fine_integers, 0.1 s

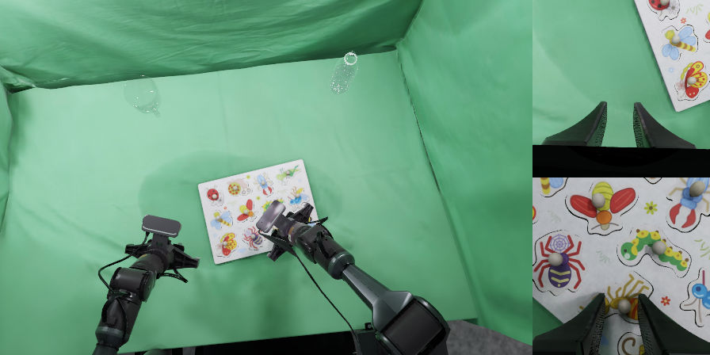R 311 -52 23, 23 25 -94, 74 -67 0, 27. L 284 217 104, 27 -8 -96, -29 -96 0, 28. Camera 251 -7 1037, 19 -2 -98, -10 -100 0
31067,-5155,2297,-27099,-11954,-4759,2685,28430,21672,10369,30352,-4540,4352,2803

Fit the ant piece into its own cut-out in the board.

31124,-5306,5709,-26917,-11775,-5486,2822,28413,21661,10379,30350,-4537,4352,2834
